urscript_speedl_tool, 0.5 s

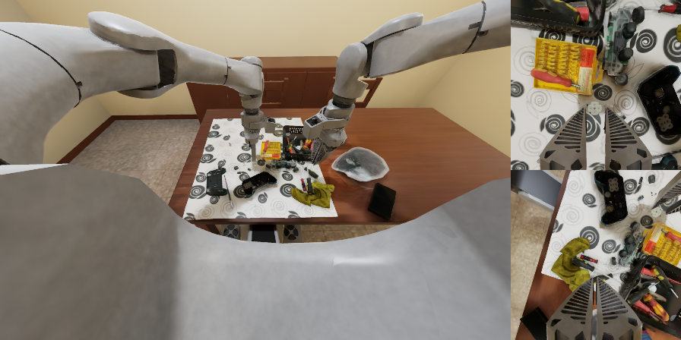R 237 437 404, 0 100 0, -33 0 94, 4. L -14 528 530, 0 100 0, 5 0 -100, 40. Base. Head 0 51. Camera 560, -1 77 64, 100 1 0

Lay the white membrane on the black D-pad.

speedl(in_tool([0.000, 0.000, -0.002, 0.00, 0.00, 0.00]), a=5) # right
rq_move(244) # right
speedl(in_tool([0.003, -0.004, 0.013, 0.00, 0.00, 0.00]), a=5) # left
rq_move(168) # left
set_base([0.000, 0.000, 0.000])
set_head([0.00, 0.00])
